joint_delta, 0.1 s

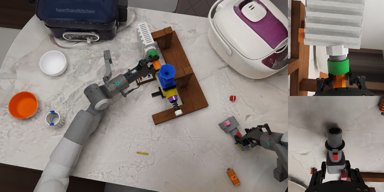R joints 47 86 -60 -115 -115 -60 -17, 365 -316 81, 24 19 -95, -63 77 -1, 43. L joints -19 20 23 -83 -126 27 12, 576 53 148, 71 -71 -5, 13 6 99, 32. Camera 178 29 949, 30 5 -95, 16 -99 0

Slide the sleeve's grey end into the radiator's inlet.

R494493493506497510508501 L501498497501503497502499
